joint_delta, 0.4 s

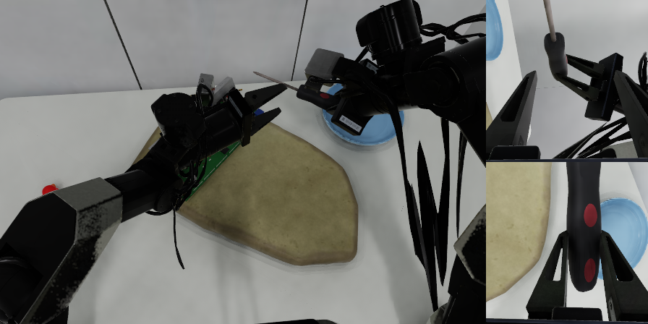R joints 20 116 -128 67 1 -42, 405 -182 206, 54 21 -82, 77 -51 37, 28. L joints -39 121 -78 -47 -25 -85, 406 -77 219, 45 -89 3, -9 -2 100, 69. Camera 62 6 646, 48 -4 -88, -7 -100 0

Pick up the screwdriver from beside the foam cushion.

R524513443536476519472 L491526459517503497499
